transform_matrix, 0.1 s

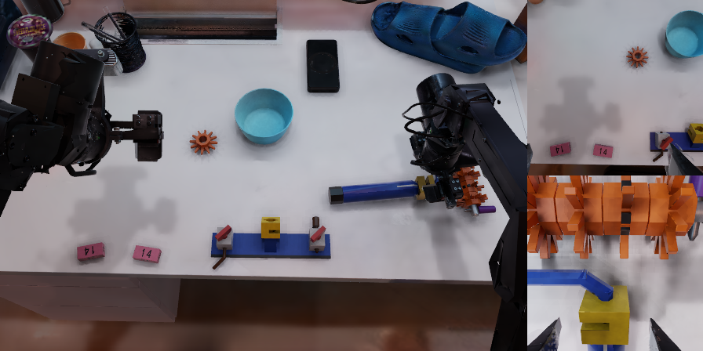R 425 -268 50, 2 -13 -99, -99 -15 -1, 58. L 344 231 307, 55 2 -84, 6 -100 1, 87. Camera 17 -3 843, 46 5 -89, 5 -100 -3
right matrix: 0.147 -0.989 0.024 0.425 -0.981 -0.149 -0.127 -0.268 0.129 -0.005 -0.992 0.050; gripper: 0.058
left matrix: 0.835 0.055 0.547 0.344 0.054 -0.998 0.018 0.231 0.547 0.014 -0.837 0.307; gripper: 0.087

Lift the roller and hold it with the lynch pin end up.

right matrix: 0.149 -0.989 0.019 0.425 -0.980 -0.150 -0.129 -0.269 0.131 0.000 -0.991 0.050
left matrix: 0.836 0.055 0.545 0.344 0.053 -0.998 0.019 0.231 0.546 0.013 -0.838 0.307
